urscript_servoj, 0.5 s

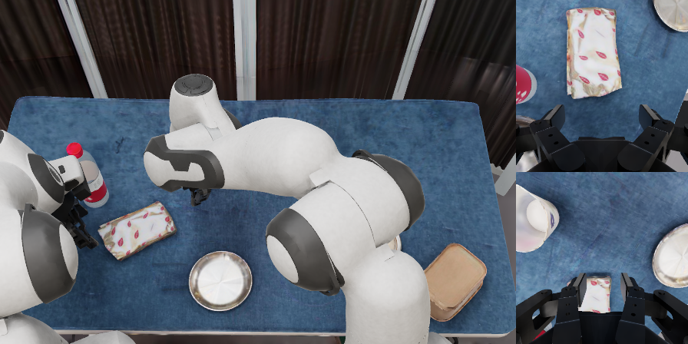R joints 23 18 12 -120 7 134 47, 452 91 126, -13 9 -99, -88 -46 7, 40. L joints 24 -3 -7 -153 -26 138 56, 372 310 104, -6 -33 -94, -89 -41 19, 85. Camera -204 -56 1359, 50 0 -87, 0 -100 0
servoj([0.4033, 0.3083, 0.2096, -2.1011, 0.1199, 2.3439, 0.8198]) # right
rq_move(136) # right
servoj([0.4116, -0.0573, -0.1219, -2.6667, -0.4616, 2.4013, 0.9854]) # left
rq_move(1) # left

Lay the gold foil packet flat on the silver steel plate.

servoj([0.4401, 0.4255, 0.2093, -1.9699, 0.0895, 2.3036, 0.8590]) # right
servoj([0.4134, -0.1084, -0.1259, -2.7121, -0.4284, 2.4303, 0.9446]) # left
rq_move(0) # left
